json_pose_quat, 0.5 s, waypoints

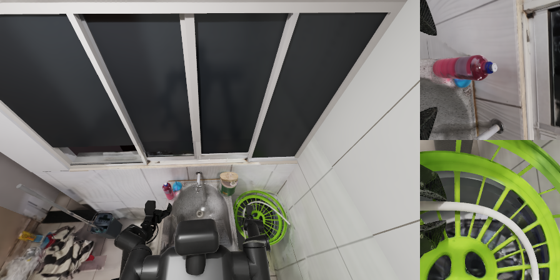R 384 -374 -262, 38 -6 -92, -17 -99 -1, 31. L 384 238 210, 82 -9 -57, -11 -99 0, 95. Camera -56 -43 1318, 65 -3 -76, -4 -100 1
{"right": {"position": [0.384, -0.374, -0.262], "rotation": [0.013, 0.977, -0.082, 0.194], "gripper": 0.031}, "left": {"position": [0.384, 0.238, 0.210], "rotation": [0.025, 0.884, -0.048, 0.464], "gripper": 0.095}}

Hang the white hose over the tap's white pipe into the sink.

{"right": {"position": [0.384, -0.372, -0.262], "rotation": [0.012, 0.978, -0.082, 0.194], "gripper": 0.032}}
